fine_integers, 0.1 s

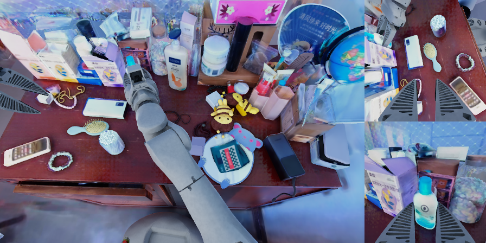R 757 155 51, 82 44 -37, 48 -88 0, 52. L 542 358 144, 22 -21 -95, -96 14 -26, 46. Base. Camera 304 -86 567, 47 7 -88, 13 -99 -1
75672,15543,5137,-23191,-5852,-15722,5211,54248,35795,14408,-19780,23456,-4828,4583,0,0,0

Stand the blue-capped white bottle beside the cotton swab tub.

75424,15743,5759,-23196,-5926,-15718,1895,54255,35781,14410,-19790,23458,-4845,4585,-13,14,-3
